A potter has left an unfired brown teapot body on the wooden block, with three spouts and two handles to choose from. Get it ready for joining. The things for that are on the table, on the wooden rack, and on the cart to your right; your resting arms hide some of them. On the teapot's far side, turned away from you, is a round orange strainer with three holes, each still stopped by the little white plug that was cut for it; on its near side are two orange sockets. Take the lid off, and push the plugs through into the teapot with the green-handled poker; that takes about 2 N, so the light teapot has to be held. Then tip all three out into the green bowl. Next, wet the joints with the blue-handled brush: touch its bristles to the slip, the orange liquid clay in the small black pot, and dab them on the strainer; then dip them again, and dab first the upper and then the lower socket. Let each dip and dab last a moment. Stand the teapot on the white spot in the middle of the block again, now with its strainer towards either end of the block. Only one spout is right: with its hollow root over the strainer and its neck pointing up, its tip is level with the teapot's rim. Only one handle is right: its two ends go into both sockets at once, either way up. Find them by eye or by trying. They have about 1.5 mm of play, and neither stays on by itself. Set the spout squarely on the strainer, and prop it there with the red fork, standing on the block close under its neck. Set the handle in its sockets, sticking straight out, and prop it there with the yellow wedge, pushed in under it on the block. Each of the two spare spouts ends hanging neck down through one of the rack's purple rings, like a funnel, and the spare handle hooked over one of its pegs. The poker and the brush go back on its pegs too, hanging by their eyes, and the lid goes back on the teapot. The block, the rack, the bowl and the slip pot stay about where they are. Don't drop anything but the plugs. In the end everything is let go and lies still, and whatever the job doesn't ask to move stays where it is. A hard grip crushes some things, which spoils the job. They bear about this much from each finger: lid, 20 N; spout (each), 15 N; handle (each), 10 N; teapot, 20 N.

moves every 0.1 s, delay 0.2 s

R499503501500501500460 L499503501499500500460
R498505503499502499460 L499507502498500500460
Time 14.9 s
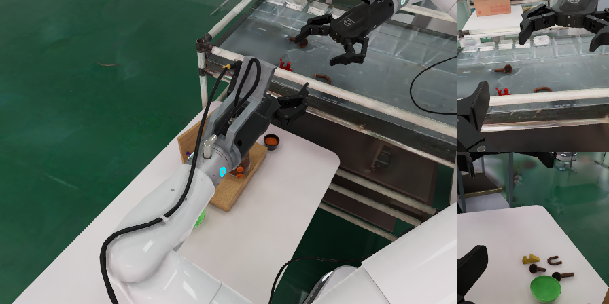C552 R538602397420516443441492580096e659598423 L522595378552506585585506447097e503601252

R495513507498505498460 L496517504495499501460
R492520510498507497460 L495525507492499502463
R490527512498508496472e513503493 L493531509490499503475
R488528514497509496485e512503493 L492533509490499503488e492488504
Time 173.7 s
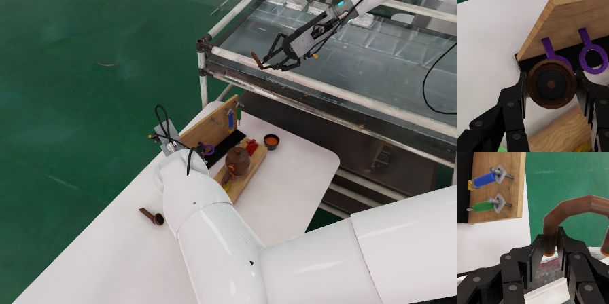C552 R522653455424565501442433547012e650582432 L459688393490574566586473544040e497601275

R482509481486508503500 L511507524505496493500
R480512476485508503500 L510507518503497494500
R480512476484508504500 L507503512502499496500
R481515477485508504500 L502500506
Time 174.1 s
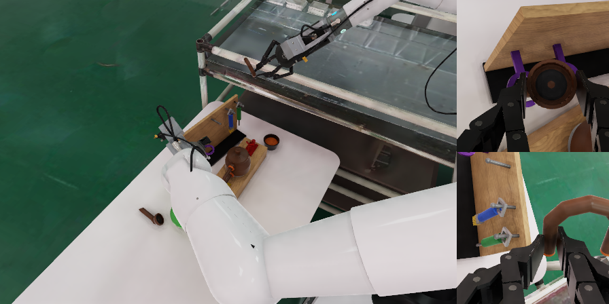C552 R514655447421562499453442566012e649586431 L465691403494570571578459547040e500606282

R482517478484509505500 L500499503
R482518477485509506500 L500499502
R483520477485510506500
R483520478487510508500 L500498501
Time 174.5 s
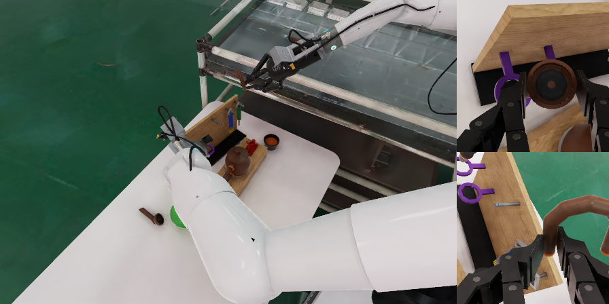C552 R507661439417555496467456583012e646593428 L466692405495570571577457547040e500607284

R485522477488510509500 L500498501
R487524478488512509500
R487524481490514509500
R487523481492515508500
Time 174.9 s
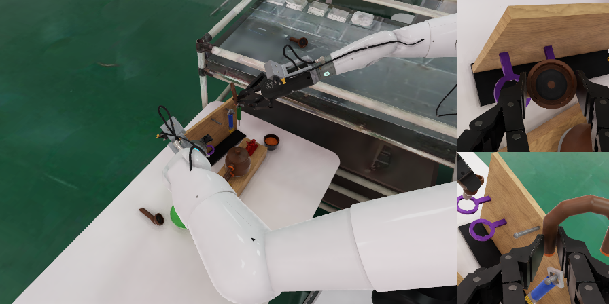C552 R501668432411546499483468593012e646605422 L466692405495570572577457547040e500607284

R487523480492515506500
R488522482492514503500e477521481
R489520483492514502500
R490519484492513501500
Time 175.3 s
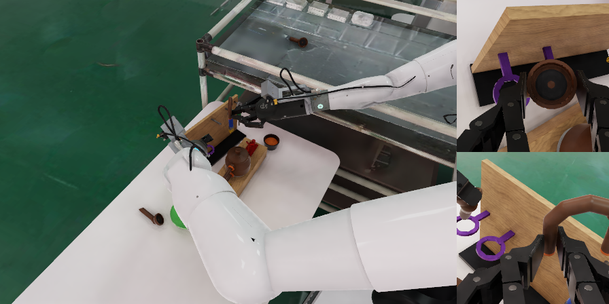C552 R496679425408536516509479597012e642619411 L467692405495570572577457547040e500607284

R491519484492510501500
R493513489495506501500
R495511493497504501500
R495509495497504502500
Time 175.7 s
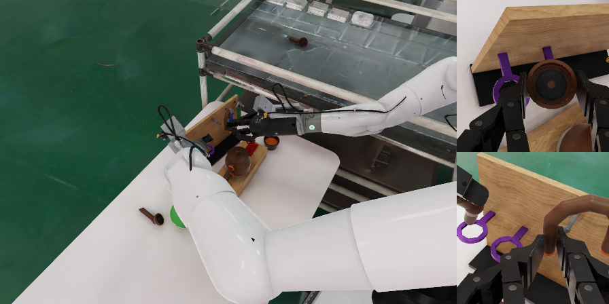C552 R493686421411536527524489596012e635626403 L466692405495570572577457547040e500607284

R496509494498503502500
R497507493498502502500
R497507495498502502500
R498504497
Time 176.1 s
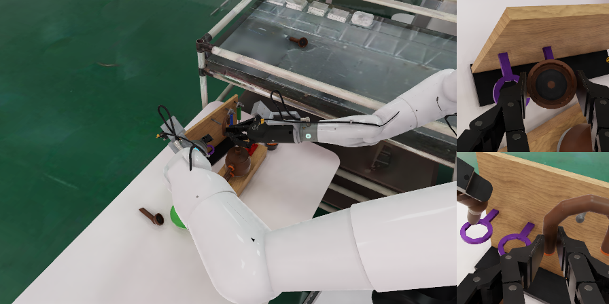C552 R492690419412536530530494595012e632630396 L466692405495570572577457547040e500607284

R498504497500501501500
R497505497499502501500
R498507495499502501500e491502494
R498502496
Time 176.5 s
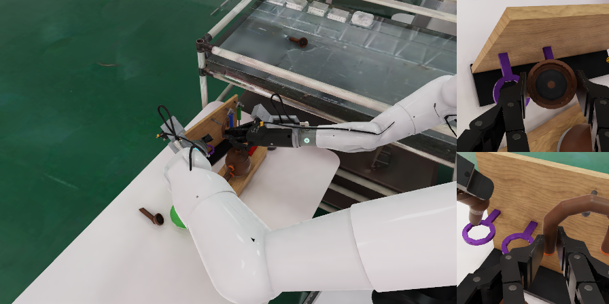C552 R491692418412534532533498594012e630632392 L466692405495570572577457547040e500607284

R498499499
R498498501
hold
hold
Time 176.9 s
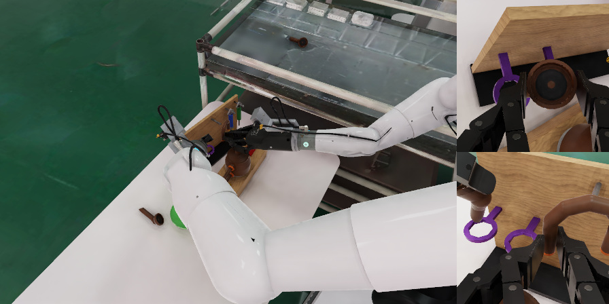C552 R491693417412534533535499594012e629632391 L466692405495570572577457547040e500607284

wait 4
R499500501 L500502500
R498500502 L500505500
R495501505 L499510499499500500500
R493502507 L501515499
R491502509 L502517500
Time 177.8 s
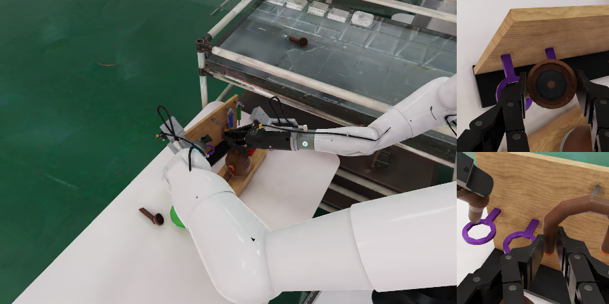C552 R490693417412534533535499594012e628632391 L466692405495569572577457547040e500607284

R490502509501500499500 L502518500
R493500505 L502512500
R493500504 L500509500
R494502506e491496505 L498509500
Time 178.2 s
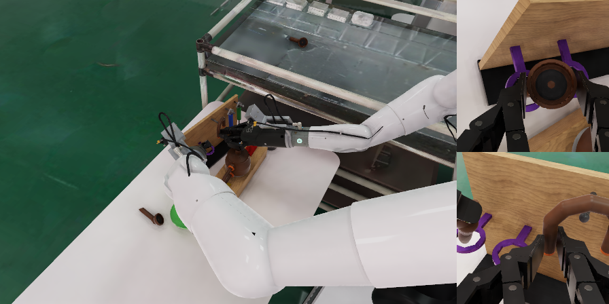C552 R487694421412534533535498594012e624631392 L465699405495570571577458547040e502609287

R494501506e491495506 L499510499
R496500505 L501507499
R496502505 L501506499499500500500
R496504504 L500507499
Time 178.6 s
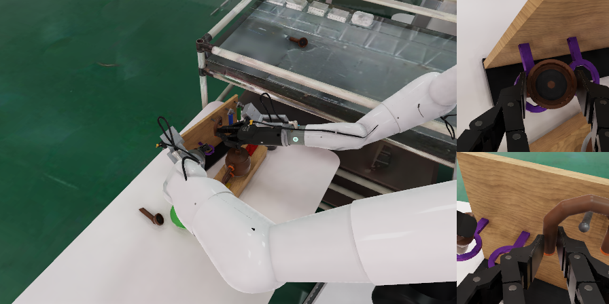C552 R484695423412534533535498594012e621630393 L464702404495570571577458547040e503610288

R497503502 L500506500
R499503500 L501503500498500501500
R500503500 L502501502498500503500
R500502499 L501500501498501504500
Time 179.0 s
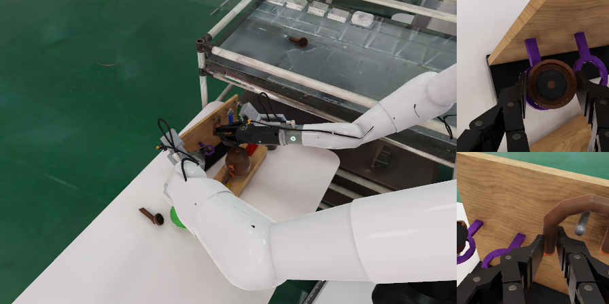C552 R483696424412534533535498594012e619630393 L464704404494571570577459548040e503610289

L501503498498501504500
R500500500499500500511 L501503498497501504500
R500500500499500500511 L501503499497501504500
R500500501500500500508 L500502499498501504500
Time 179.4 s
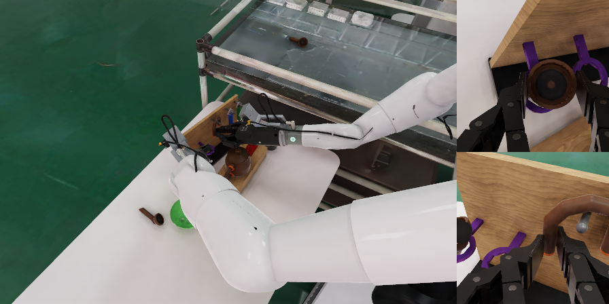C552 R483696424412534533535498594013e619630393 L464703404491573568579463549040e503610288

L500502499498500504500
L501503499498500503500
L502503499498501502500
L502502499
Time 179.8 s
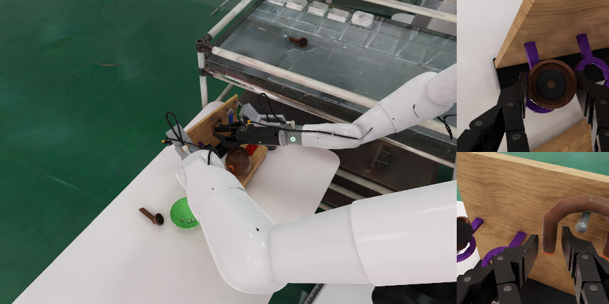C552 R483696424412534533535498594021e619630393 L464703404487574566580468550040e503610288

L502501500
L502501500500501500514
L502502500500501500512
L501502500500500500508
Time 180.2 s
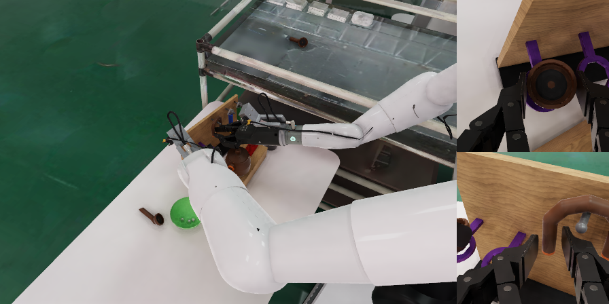C552 R483696424412534533535498594021e619630393 L464704404487574565581470551040e503609288

hold
hold
hold
hold
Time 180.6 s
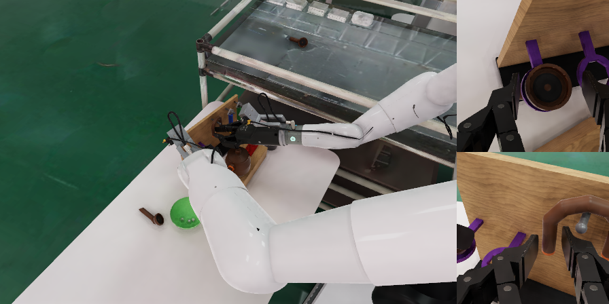C552 R483696424412534533535498594021e619630393 L464704404487574566581470550051e503610288

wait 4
R503499499 L500498498
R506498498 L501495496
R512497496 L500491490
R517496495 L500489485
R519493500499502501500 L498490483498500501500
R520490505500503501500 L496493482
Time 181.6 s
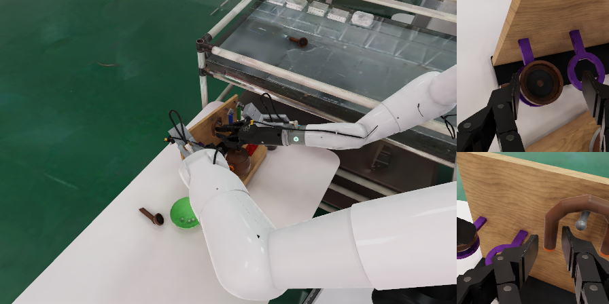C552 R486694422412534533534497594021e622630394 L466701403487574566581469549051e502609285

R520484514502505502530 L491495480495502502500
R520481521502507503530 L485496477493502503500
R514489516501505502520 L488497486496501502500
R513488515501505502506 L489498486495502503500
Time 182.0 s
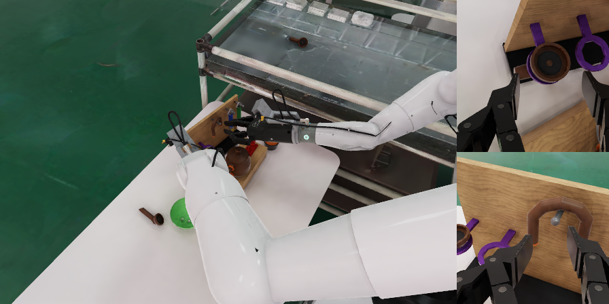C552 R492690424412532536537497593030e629631395 L465698397488576564583472549051e500606281

R516482519503506502500 L487498482493502504500
R519480523503508503500 L481495480493502506500
R520481524502508503500 L485498483494502505500
R519480524503508503500 L487499485495502504500
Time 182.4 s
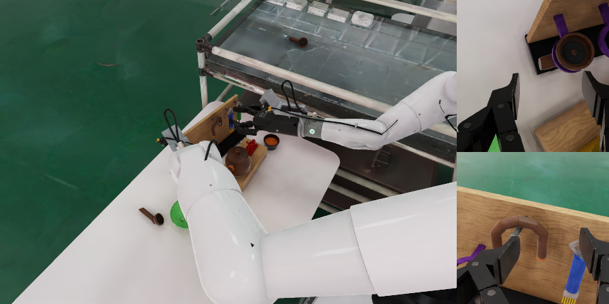C552 R499682433415527546546494589051e634631395 L460697390485581557586481548051e497602281

R519479526503508503500 L488499487495502504500
R513487516502505502500 L490499489497500503500
R513487516502505502500 L493500493
R517484521503507502500 L495501494498500501500
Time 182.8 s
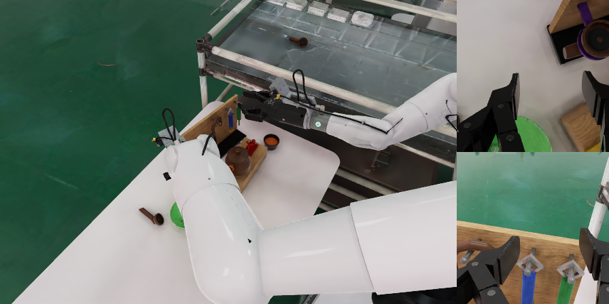C552 R506674442419521555555493583051e637631394 L456696386483583553588489546051e496599281

R519480526504509503500 L495501495
R513487517502506502500 L496499497
R512488517502506502500 L497500498497511508500
R516485523503507503500 L497500498494523515500
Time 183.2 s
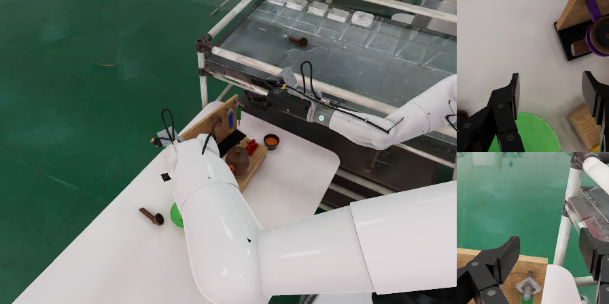C552 R512668450424516563563491577051e638632393 L455696384482584551588491546051e496599281

R519482527504509503500 L497499498494526516500
R513489518502506501500 L496498499497516510500
R512490518501506501500 L496499498496516510500
R515488524502507501500 L497499498494523515500
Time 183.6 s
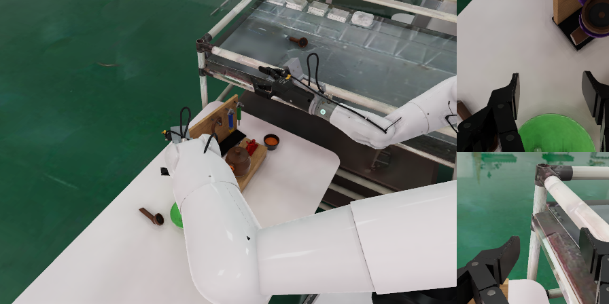C552 R519661460431510572571490570051e638632392 L455696385482584551598511518051e495597281

R518485530502509501500 L496498499494525516500
R512491520501506501500 L496499499496517510500
R512492520500506501500 L496498499497516510500
R515492526500508500500e492497507 L496499498495523514500
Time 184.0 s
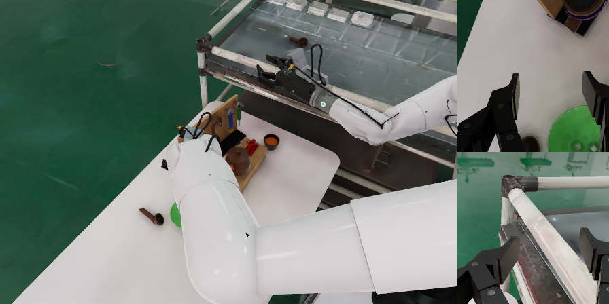C552 R525656469438508578577489562051e637632393 L456696386482584551594530485051e494596281

R518489533500510500500e490496509 L497499498494526516500
R511493521500506500500 L496498499496515510500
R512498521499506500500 L497499498496516510500
R516502527497507498500 L497499499495524515500
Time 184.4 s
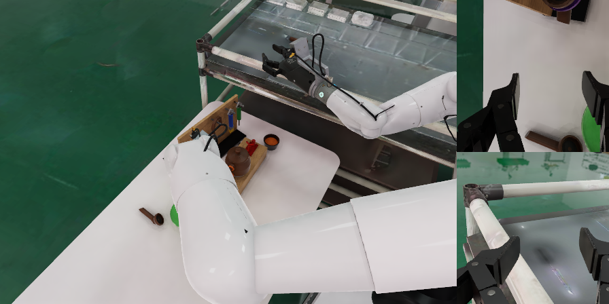C552 R531652479447507584583488554051e634631395 L457696386482584551577544454051e493594281

R519501534497509498500 L497499499494526516500
R512499522498506500500 L496499498496516510500
R513505520496506499500 L495498499499504503500e501502500
R516512525494507497500 L495500496499500502500
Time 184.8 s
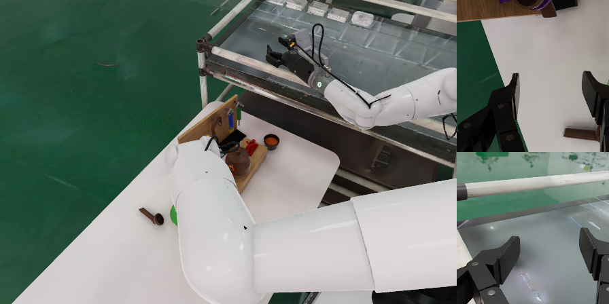C552 R537652489455510589588488546051e632629397 L458696386482584551548552430051e493593281

R519510530493508498500 L495501495
R514507520495506499500 L497500497
R515510518495506499500 L494502492497500503500
R519517521494507498500e492492510 L490504488495500505500
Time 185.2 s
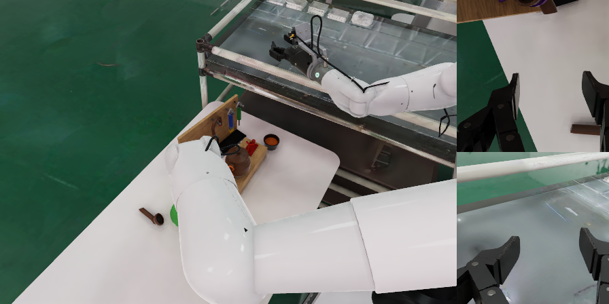C552 R543656499464518591592489538051e630627400 L457696386481584550545553428051e493593280

R522518525493508498500e491490512 L490504487495501505500
R515511517496506498500 L493501493497500503500
R517511515496506499500 L492505489495500505500
R521518516494507499500 L490509485493500507500
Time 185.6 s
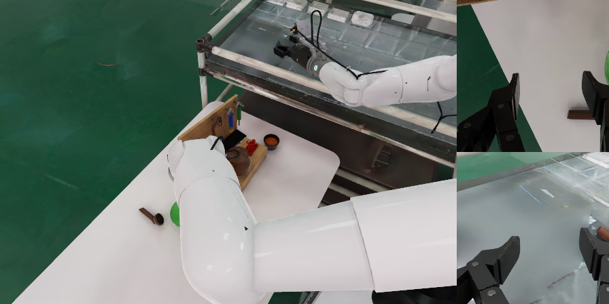C552 R550662507473526593595489530051e627625404 L455698382477586546542551425051e493593281

R526519520494509498500 L489511482492500508500
R516512513496506499500 L492508488495500506500
R516512511496506500500 L493511486494500506500
R522516514496507500500 L491517480491499508500
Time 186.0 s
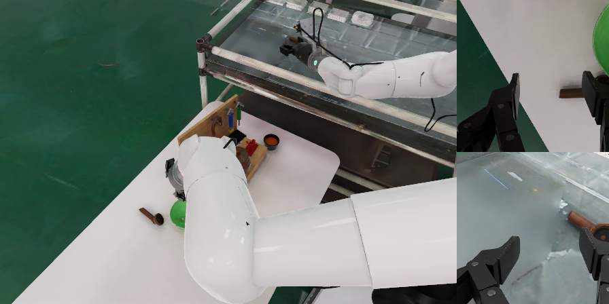C552 R559667513484533593597489521051e624623405 L451701376469587539538548421051e494594283

R525516515496508499500 L492519479490500509500
R520513512497506499500e493493506 L493519482491500509500
R515510509497505500500e494493506 L493518483492499508500
R514508508498504500500 L494516484492498506500
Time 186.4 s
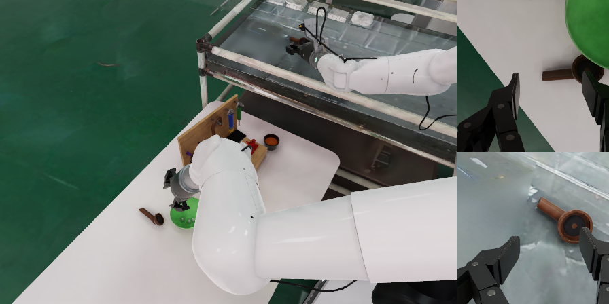C552 R568672518492537593599489513051e622622406 L448707370461587530534544417051e495597286

R510505506499503500500 L494510489495498504500
R506504503 L495508492496499504500
R502504501499501500500 L495509490496499504500
R502504501 L497508491496499503500
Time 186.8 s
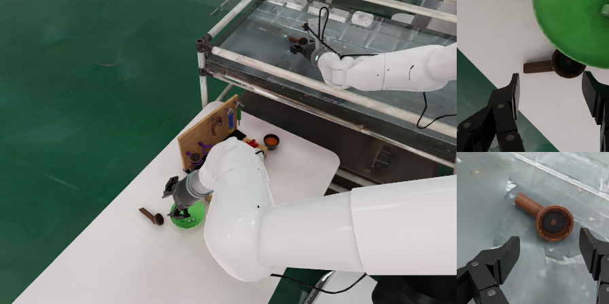C552 R574675522498539592599489507051e620620408 L446714364453586520532538413051e499603292

R502503501499501501500 L497506493497499502500
R502503501 L496505494498499502500
R502502501e498495505 L496503494498499502500
R502502500e497495505 L497504494498499502500
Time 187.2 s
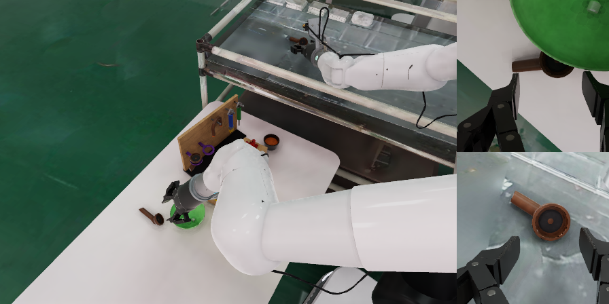C552 R574676522499540592599489506051e620620408 L445718362449585516531535412051e501605295

R502500500 L497504494498498502500
L497504494498498502500
L498501497
L498500498
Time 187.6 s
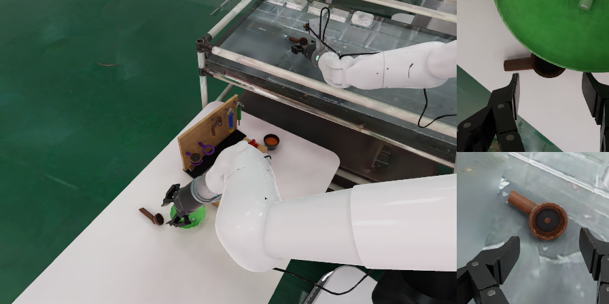C552 R575677522499540592599489506051e620619409 L445719360447584514531534411051e502606296

L497499498
L497499498
L497499498
L498499498
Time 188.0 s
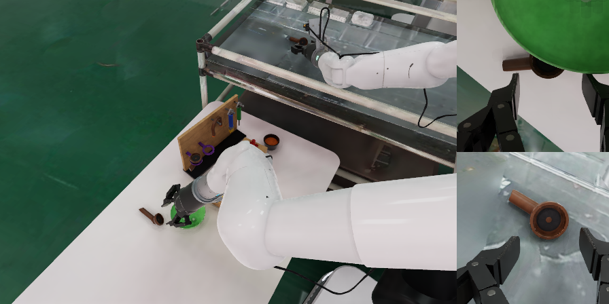C552 R575677522499540592599489506051e620619409 L445720360447584513531534411051e503607297

L498499499
hold
hold
hold
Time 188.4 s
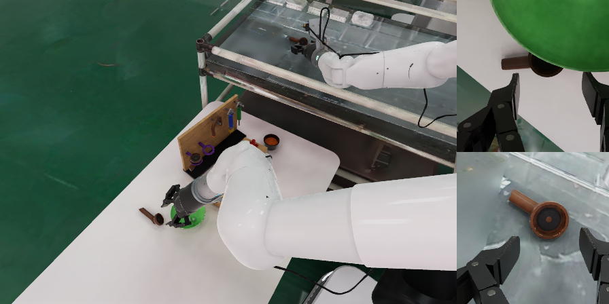C552 R575677522499540592599489506051e620619409 L444720359447584513531534411051e503607297

hold
R501501502 L498503500
R501502504501498499500 L496507501
R503504507502494499500 L494513503
R505506510502492498500 L493518504
R507507513502494498500 L492520504499501499500
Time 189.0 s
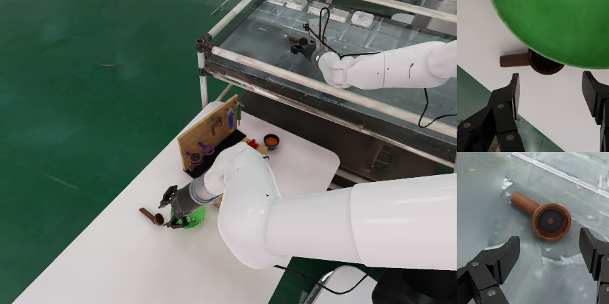C552 R575677523498540592599489507051e621619409 L443720359446583512532534411051e503607298

R503505514502496499500 L494519504
R501505509 L498513505
R500504509 L500509503
R498504509 L500506503
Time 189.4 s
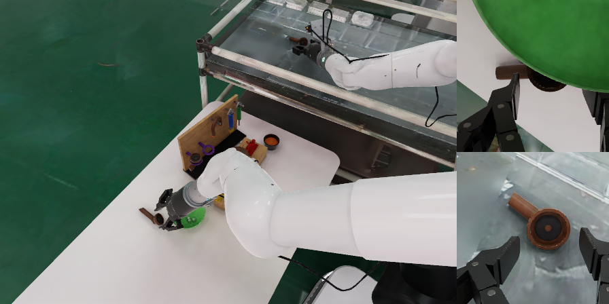C552 R576680528491538592598487515051e627619411 L438728360446583512531533411051e506609302

R497503508 L501505502
R497503507 L502505502
R497502506 L502505501
R498502506 L502503501
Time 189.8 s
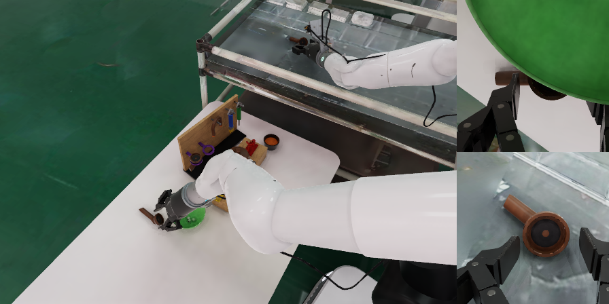C552 R576681531491537592598487515051e625618411 L437729361446584512531533411051e507610304

R498503506 L503502501
R498502505 L503502502
R498501502 L502502501500501500495
R498500500 L502502501500501500495
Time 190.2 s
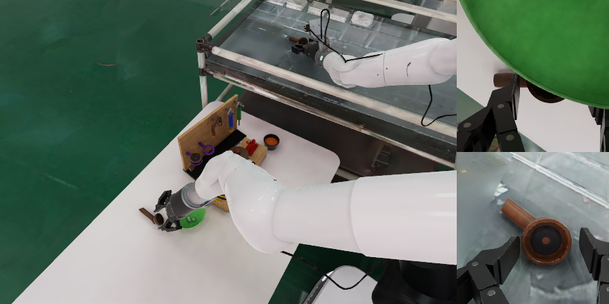C552 R576682534491537592598487515051e623618411 L437730361446584512531533411051e508610304

L502501501500500500492
L500500501500500500492
L500500500500500500492
L499500499500500500492
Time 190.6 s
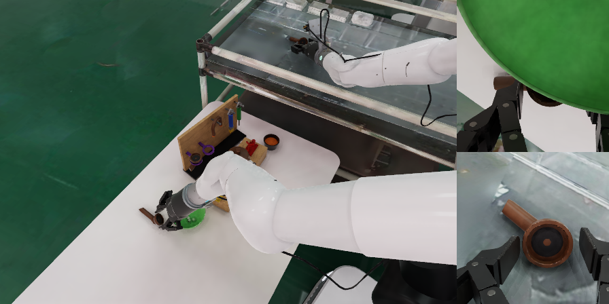C552 R576682534491537592598487515051e623618411 L438731361447584512531533411044e508611304

L500499500500500500495
L500499500500500500495
L500500500500500500495
R500501500500500500495 L499500499500500500506
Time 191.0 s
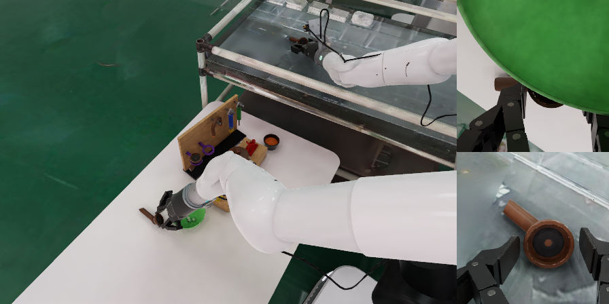C552 R576682534490537592598487515051e623618411 L438731361447584512531533411040e508611304

R500501500500500500495
R500500500500500500492
R500500500500500500492
R500500500500500500492
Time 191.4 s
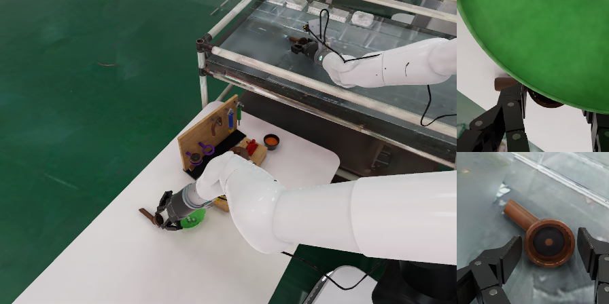C552 R576682534490537592598487515047e622618411 L438731361447584512531533411040e508611304

R500500500500500500492
R500500500500500500494
R500500500500500500495
R500500500500500500495
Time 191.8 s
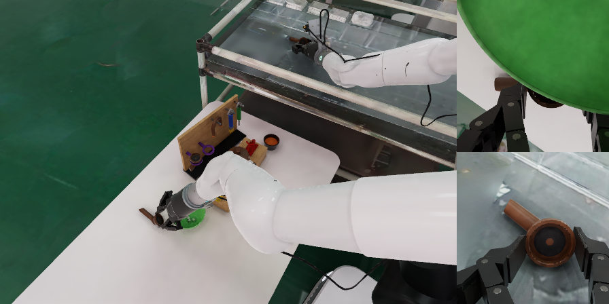C552 R575682534490537592598487515040e623618411 L438731361447584512531533411040e508610304

R500500500500500500506
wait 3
R500497500 L500495500
R500494500 L500491500
R501489501 L499483501501499499500
R503485501 L499478501
R503487501 L497473505503497496500
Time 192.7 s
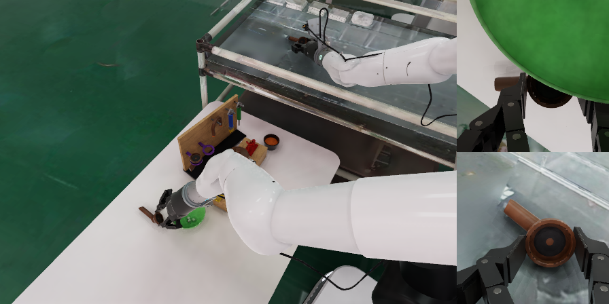C552 R575681534490537592598487516040e623617412 L438728361447584513531533411040e506609303

R503491501 L498473508505496493500
R502496501 L498468511507494492500
R502498501 L501467512508494491500
R502499501 L501472511507496492500
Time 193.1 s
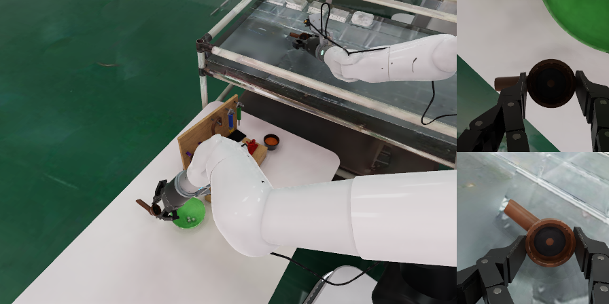C552 R575677534490537592598487516040e626616413 L437719364451586514535534413040e501603300

R502499501 L503472511507495492500
L508470513507495491500
L508466517508495491500
L505479510505496494500
